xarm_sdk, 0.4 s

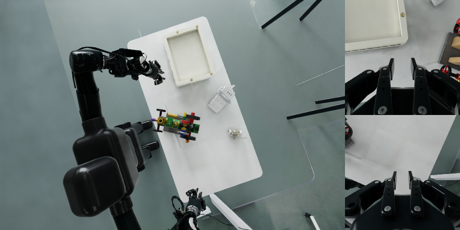R 349 -335 253, 37 17 -92, 41 -91 0, 27. L 368 360 265, 40 -14 -91, -19 -98 7, 33. Camera 334 84 1414, 1 4 -100, 95 -32 0
right.set_servo_cartesian([349.2, -335.3, 252.9, -179.8, -23.7, 24.2])
right.set_gripper_position(262)
left.set_servo_cartesian([367.7, 360.3, 265.1, 175.8, -24.5, -9.0])
left.set_gripper_position(324)

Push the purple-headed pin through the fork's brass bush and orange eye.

right.set_servo_cartesian([357.9, -348.0, 263.4, -181.4, -24.8, 24.1])
right.set_gripper_position(276)
left.set_servo_cartesian([367.4, 360.8, 264.7, 175.7, -24.6, -8.9])
left.set_gripper_position(329)
